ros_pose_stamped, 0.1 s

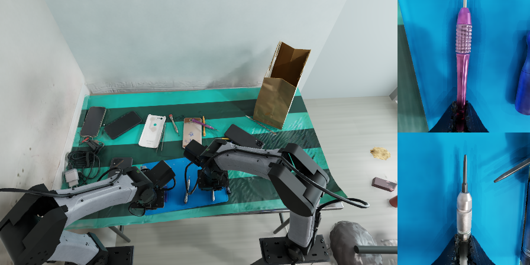R 215 -64 18, -1 -2 -100, 0 -100 2, 9. L 172 152 18, 14 3 -99, -1 -100 -3, 8. Camera -109 5 864, 56 -3 -83, -6 -100 0
right_pose: {position: {x: 0.2151, y: -0.0642, z: 0.0176}, orientation: {x: 1.000, y: -0.001, z: -0.006, w: 0.011}}
right_gripper: {position: 0.0088}
left_pose: {position: {x: 0.1720, y: 0.1525, z: 0.0181}, orientation: {x: -0.998, y: 0.007, z: -0.068, w: 0.015}}
left_gripper: {position: 0.0078}

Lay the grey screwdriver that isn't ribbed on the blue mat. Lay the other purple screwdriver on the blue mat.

right_pose: {position: {x: 0.2140, y: -0.0557, z: 0.0187}, orientation: {x: 1.000, y: -0.001, z: -0.002, w: 0.002}}
right_gripper: {position: 0.0000}
left_pose: {position: {x: 0.1834, y: 0.1504, z: 0.0234}, orientation: {x: -0.996, y: 0.001, z: -0.093, w: 0.007}}
left_gripper: {position: 0.0000}
